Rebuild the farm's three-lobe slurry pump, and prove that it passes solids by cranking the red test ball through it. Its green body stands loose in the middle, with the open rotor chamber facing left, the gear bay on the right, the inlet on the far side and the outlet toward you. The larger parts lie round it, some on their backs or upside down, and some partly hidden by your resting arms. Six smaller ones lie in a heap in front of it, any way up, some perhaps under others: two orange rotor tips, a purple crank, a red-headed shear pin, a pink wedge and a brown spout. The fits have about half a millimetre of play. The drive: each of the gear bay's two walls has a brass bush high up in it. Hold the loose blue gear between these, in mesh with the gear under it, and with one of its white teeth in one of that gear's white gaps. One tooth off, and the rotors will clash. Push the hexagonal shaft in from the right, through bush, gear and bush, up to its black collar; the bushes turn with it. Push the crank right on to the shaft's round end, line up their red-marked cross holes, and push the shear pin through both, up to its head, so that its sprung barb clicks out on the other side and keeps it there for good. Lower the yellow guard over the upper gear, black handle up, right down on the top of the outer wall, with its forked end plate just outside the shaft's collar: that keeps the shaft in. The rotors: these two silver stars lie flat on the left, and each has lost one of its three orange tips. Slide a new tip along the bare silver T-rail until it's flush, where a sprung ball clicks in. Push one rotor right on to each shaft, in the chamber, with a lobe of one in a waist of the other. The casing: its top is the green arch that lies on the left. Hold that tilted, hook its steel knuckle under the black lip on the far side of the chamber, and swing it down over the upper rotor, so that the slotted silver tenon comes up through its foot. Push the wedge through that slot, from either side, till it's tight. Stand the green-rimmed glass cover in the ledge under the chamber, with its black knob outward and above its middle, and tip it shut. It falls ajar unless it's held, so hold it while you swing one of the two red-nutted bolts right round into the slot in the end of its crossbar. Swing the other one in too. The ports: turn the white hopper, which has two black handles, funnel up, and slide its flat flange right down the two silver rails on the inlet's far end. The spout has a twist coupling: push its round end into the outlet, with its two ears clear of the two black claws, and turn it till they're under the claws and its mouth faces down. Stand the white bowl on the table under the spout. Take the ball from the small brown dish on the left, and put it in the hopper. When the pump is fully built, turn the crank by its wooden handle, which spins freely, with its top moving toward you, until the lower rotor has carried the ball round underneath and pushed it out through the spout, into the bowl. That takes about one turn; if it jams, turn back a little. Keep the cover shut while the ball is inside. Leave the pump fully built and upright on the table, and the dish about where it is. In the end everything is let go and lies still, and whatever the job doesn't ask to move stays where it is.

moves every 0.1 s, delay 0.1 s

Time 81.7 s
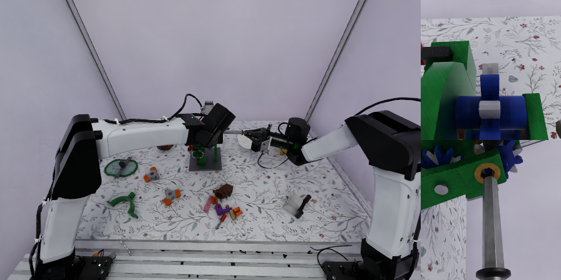C542 R533607377411505545508404527014 L495603374499557582600502500010

L500496503
L500497502
hold
hold
hold
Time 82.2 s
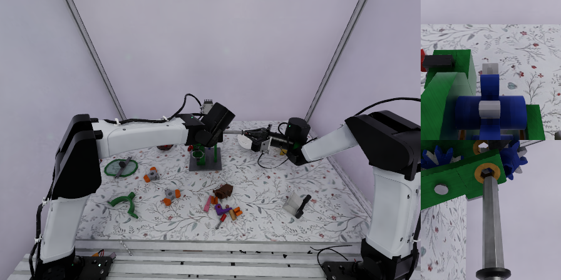C542 R533607377411505545508404527014 L495602375499555584600500501010

hold
L500502498
L501504498
L501506498
L501508497
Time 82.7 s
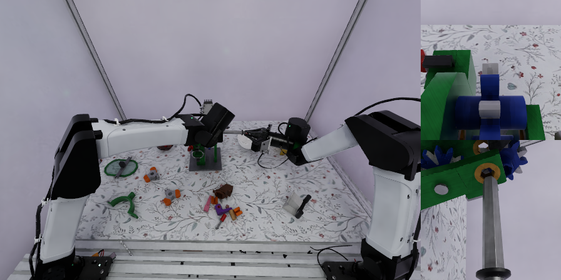C542 R533607377411505545508404527014 L495602375499554584600500501010

L501510497
L501510496
L501510496
L501510496
L501510495
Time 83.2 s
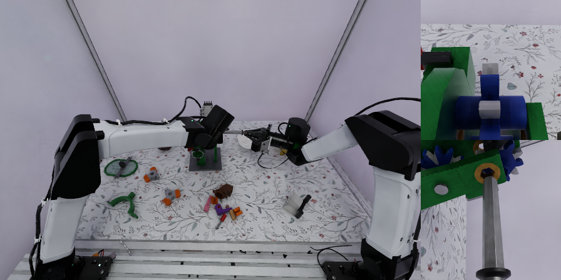C542 R533607377411505545508404527014 L495604375499554584600499501010

L501511495
L501512495
L501512495497500502491
L501511495497500502491
L501510495497500502491
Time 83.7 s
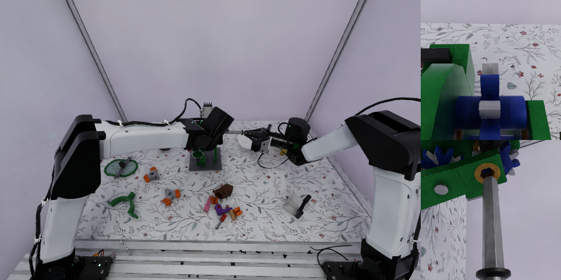C542 R533607377411505545508404527014 L495605375500553585600499501010

L501510495497500502491
L501510495497500502491
L501510495497500502491
L501510495497500502491
L501509495497500502491
L501508496
L500507499
L500506500
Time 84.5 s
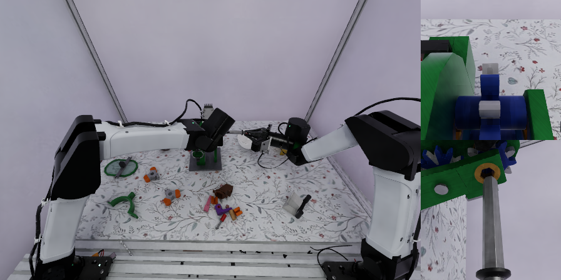C542 R533607377411505545508404527014 L495606374499555584600500501010

L501505501
L501505502
L501505501
L500504501
L500504501
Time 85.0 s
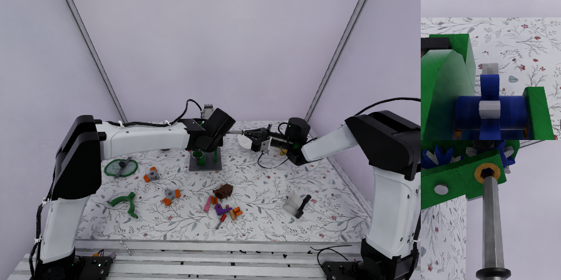C542 R533607377411505545508404527014 L495606373498556583600501501010

L500503501
L500502501
L500502501
L500502501
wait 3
L500501501
L501501500
L501501499499500499491
L501501498498500500491
L501500498497500500491
L501500497497501500491
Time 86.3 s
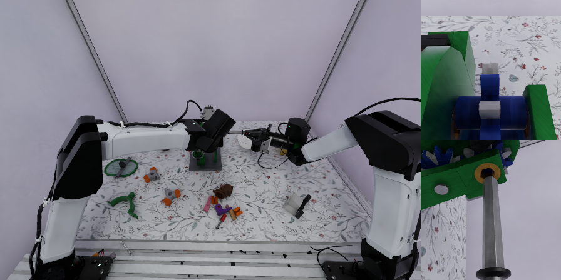C542 R533607377411505545508404527014 L495607374498556583600501502010

L501499496496501500491
L501498496496501500491
L501498495495501500491
L501498495495501500491
L501498494495501500491
